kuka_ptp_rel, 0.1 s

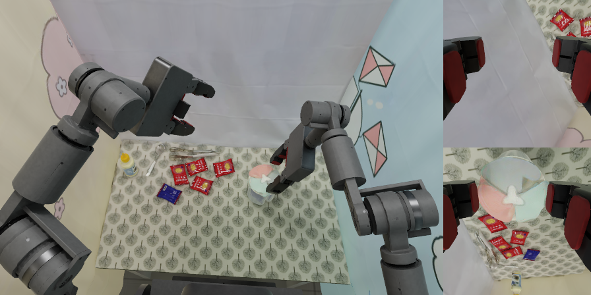R joints 28 105 79 31 -150 -83 -77, 519 -168 204, 4 23 -97, -99 13 -1, 106. L joints -81 106 -122 46 -4 82 85, 574 115 535, 50 -29 -82, -65 50 -57, 106. Camera 37 11 1261, 49 3 -87, 6 -100 0

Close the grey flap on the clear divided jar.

R: PTP_REL {A1 1.46, A2 -0.74, A3 0.11, A4 -0.69, A5 -0.34, A6 -2.01, A7 -0.03}
